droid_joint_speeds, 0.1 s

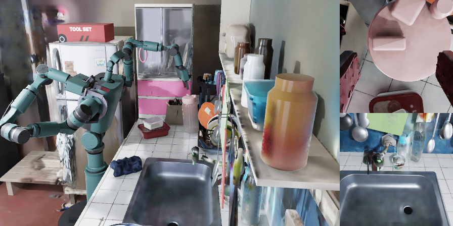R joints 151 24 126 125 111 -84 -135, 171 -485 604, 94 0 -34, 1 -100 2, 86. L joints -97 125 -90 86 -27 68 -25, 487 307 427, 27 12 -95, 36 -93 -1, 45. Camera 593 -1711 972, -10 93 -34, 99 11 0

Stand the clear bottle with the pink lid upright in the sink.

[0.00, 0.00, 0.00, 0.00, 0.00, 0.00, 0.00, 0.00, 0.03, -0.32, -0.18, 0.25, 0.13, -0.24, 0.73, 0.46]
